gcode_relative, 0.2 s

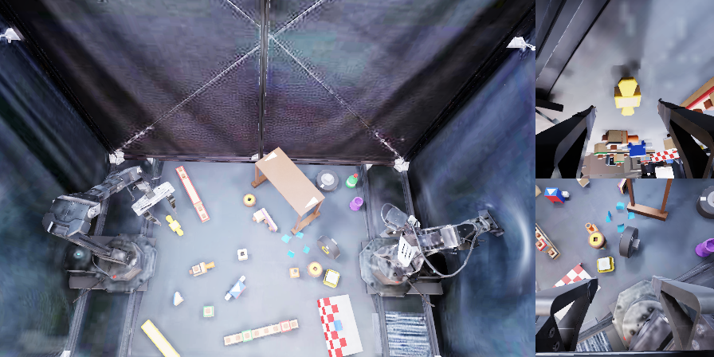R 24 -365 254, 12 52 -85, 86 -48 -17, 61. L 167 344 44, -38 -33 -87, 67 -75 -1, 61. Camera -228 6 1245, 42 -3 -91, 1 -100 3

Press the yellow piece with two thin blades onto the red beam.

T2 G91 G1 X-5.2 Y-5.7 Z-5.0
